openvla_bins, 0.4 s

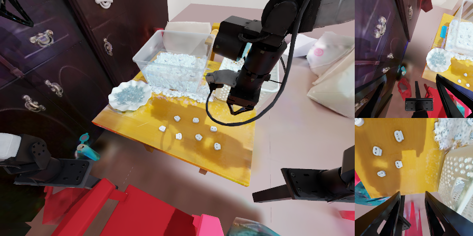R 181 -38 403, 5 52 85, 42 -78 46, 48. L -421 -242 323, 4 10 99, 100 3 -4, 98. Camera 424, -3 -59 -81

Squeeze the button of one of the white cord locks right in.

110 144 144 119 114 111 124 128 128 128 128 128 128 255
